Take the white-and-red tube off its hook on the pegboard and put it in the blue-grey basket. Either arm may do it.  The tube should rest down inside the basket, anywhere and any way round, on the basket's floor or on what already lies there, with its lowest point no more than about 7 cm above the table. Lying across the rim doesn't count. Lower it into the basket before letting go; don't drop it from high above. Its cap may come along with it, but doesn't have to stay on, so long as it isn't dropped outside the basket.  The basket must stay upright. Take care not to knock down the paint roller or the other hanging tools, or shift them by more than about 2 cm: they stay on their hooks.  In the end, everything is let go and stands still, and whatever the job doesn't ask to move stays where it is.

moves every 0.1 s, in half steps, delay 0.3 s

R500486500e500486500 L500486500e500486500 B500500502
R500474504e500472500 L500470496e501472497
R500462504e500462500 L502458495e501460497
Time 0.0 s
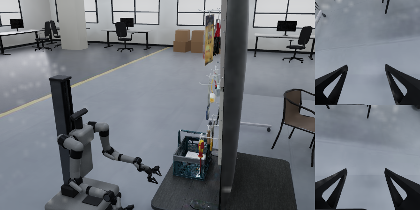C520 R453864631563567462467479408089e348808682 L504862762575565488466522408089e390808792

R501458502e500458500 L503454497e502456499
R501458502e500458500 L502454499e502456499
R501458502e500458500 L502454499e502456499
R501458502e501456502 L501454497e501456497
R499458503e500456500 L501454497e501456497
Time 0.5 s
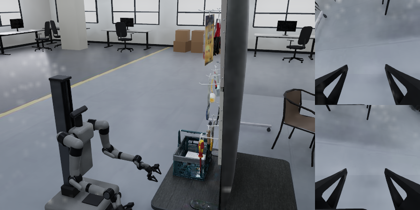C520 R453858631564567462467479408089e348803682 L504856762575565488466522408089e390803792

R499458503e498456501 L501454497e502456499
R499458503e500458500 L503454497e502456499
R501458502e500458500 L504454499e502456499
R500458500e500456500 L502454499e502456499
R499458503e500456500 L502454499e502456499
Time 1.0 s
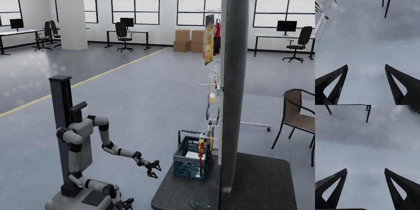C520 R453849631563567462467479408089e348794682 L504847762575565488466522408089e390794792

R499458503e500456500 L501454497e501456497
R498458501e500458500 L501454497e501456497
R500456500e500458500 L502454499e502456499
R501458502e500458500 L502454499e502456499
R501458502e500458500 L501454497e502456499
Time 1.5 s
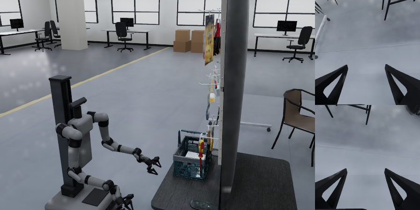C520 R453841631563567462467479408089e348785682 L504839762575565488466522408089e390785792

R501458502e501458502 L501454497e501456497
R501456502e500456500 L502454499e502456499
R499458503e498456501 L503452497e502456499
R498458501e498456501 L503454497e501456497
R500458500e500458500 L502454499e501456497
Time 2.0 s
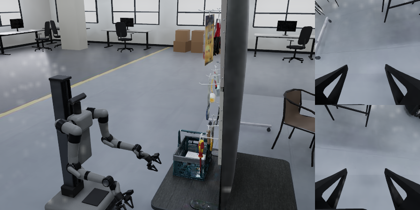C520 R453832631563567462467479408089e348776682 L504830762575565488466522408089e390777792

R500456500e500458500 L502454499e502456499
R499458503e500458500 L501454497e502456499
R499458503e500456500 L501454497e502456499
R500458500e500456500 L501454497e502456499
R500456500e500456500 L502454499e502456499
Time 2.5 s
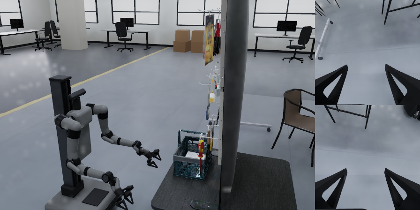C520 R453823631563567462467479408089e348768682 L504821762575565488466522408089e390768792

R501458502e500458500 L502454499e501456497
R499458503e500458500 L501454497e501456497
R498458501e500458500 L501454497e502456499
R500458500e500458500 L501454497e502456499
R501456502e500456500 L503454497e502456499
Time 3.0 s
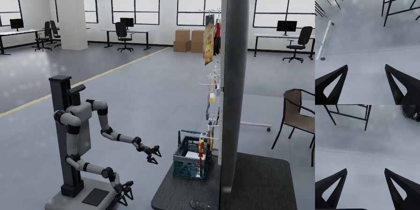C520 R453814631563567462467479408089e348759682 L504812762575565488466522408089e390759792

R501458502e500458500 L501454497e501456497
R500456500e500456500 L501454497e501456497
R498458501e500456500 L502454499e502456499
R499458503e500456500 L504452499e502456499
R499458503e501458502 L502454499e502456499
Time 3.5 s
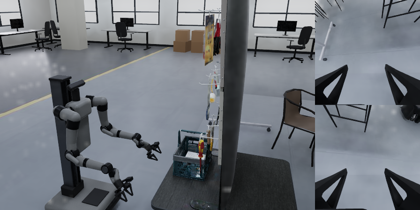C520 R453806631563567462467479408089e348750682 L504804762575565488466522408089e390750792

R500458500e500458500 L501454497e502456499
R501458502e500456500 L501454497e502456499
R501456502e500456500 L501454497e501456497
R498458501e500458500 L502454499e501456497
R498458501e500458500 L502454499e502456499
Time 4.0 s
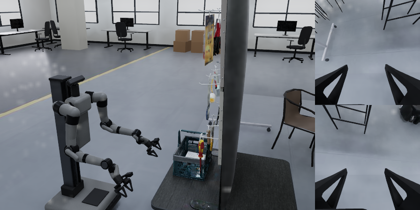C520 R453797631563567462467479408089e348741682 L504795762575565488466522408089e390741792

R501458502e500458500 L501454497e502456499
R501458502e500458500 L503454497e502456499
R499458503e500458500 L503454497e501456497
R501458502e500456500 L502454499e501456497
R500458500e500456500 L502454499e502456499
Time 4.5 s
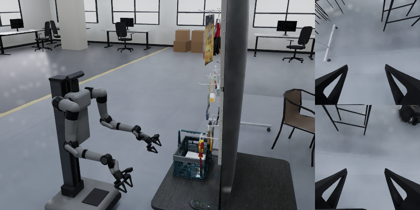C520 R453788631563567462467479408089e348733682 L504786762575565488466522408089e390733792

R498458501e498458501 L501454497e502456499
R500456500e500458500 L501454497e502456499
R501456502e501456502 L501454497e502456499
R501458502e500456500 L503454497e501456497
R499458503e500456500 L502454499e501456497
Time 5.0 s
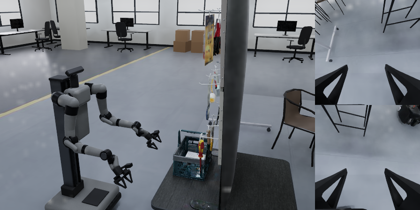C520 R453780631563567462467479408089e348724682 L504777762575565488466522408089e390724792

R500456500e498458501 L502454499e502456499
R501456502e500458500 L501454497e502456499
R501458502e500458500 L501454497e502456499
R500458500e500456500 L501454497e501456497
R501468502e500468500 L502466499e501468497
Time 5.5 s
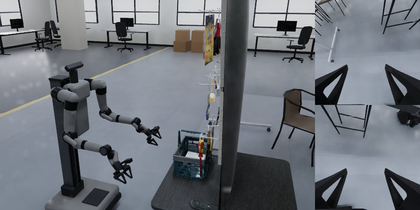C520 R453771631563567462467479408089e348715682 L504769762575565488466522408089e390715792

R501482502e500482500 L502480499e502482499
R501494502e500494500 L501492497e502492499
R500496500e500496500 L501494497e501496497
Re500498500 L501496497e501496497
Re499498503 L501494497e502496499
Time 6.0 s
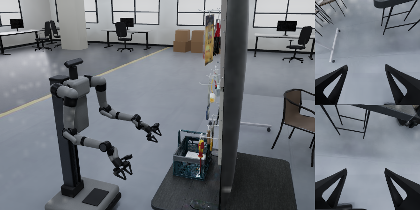C520 R453765631563567462467479408089e348709682 L504763762575565488466522408089e390709792

L502494499
L501496497
L501496497
L502496499
L501496497
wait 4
L501484497
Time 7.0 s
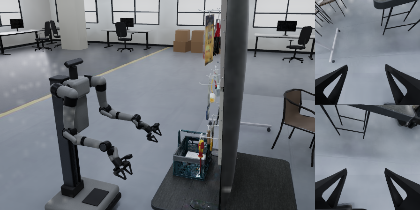C520 R453764631563567462468478408089e348709682 L504762762575565487466521408089e390709792

R501496502 L502470495499500496500
R501492502 L503434486497498493500
R500488500 L501414485495498491500
R498486501 L503396480494498489500
R498484501 L504392483496496491500e494506479
R496484500e497504510 L504390482496496491500e498504471
R496484501e498504511 L506384476491498488500
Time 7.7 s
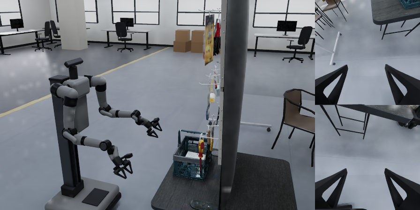C520 R454762631564567462468478408089e348709682 L505747758578561485467520408089e390709793

R496480501 L505388479494498489500
R500478504 L508382480493496488500
R499474503 L509378479493496488500
R498474501 L508380480493496488500
R497472499 L506380476493498488500e528482455
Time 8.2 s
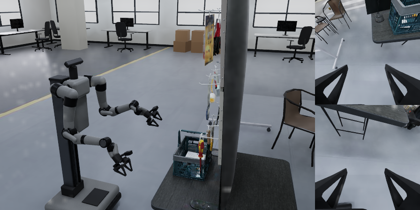C520 R454757631564567462468478408089e348710682 L505720753583554484470518406089e391709788

R497472497 L505380474493498488500e530478450
R497468499 L507380472491498488500
R499468498 L508378476493496488500
R499468498 L507378478495496487500
R499468498 L506376481495496487500
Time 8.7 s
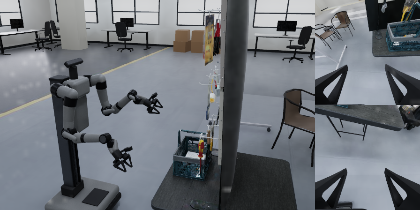C520 R453750632563567462468478408089e347709682 L507691747588545484474516405089e399705780

R501464497 L506376483493496488500
R503464497 L506374483493494488500
R503468497 L508376482493494488500
R503468497 L508380482496494489500
R501470497 L509386484495494491500
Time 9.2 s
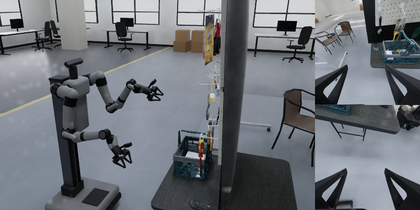C520 R453743632563568462468478408089e347709681 L508662740592535482476513404089e409695771

R501472497 L509382484494494489500e528430449
R502476499 L506380483494494489500e523426449
R501476497 L505382474492498490500
R501478497 L505396479495498491500
R503482497 L505408485495498491500
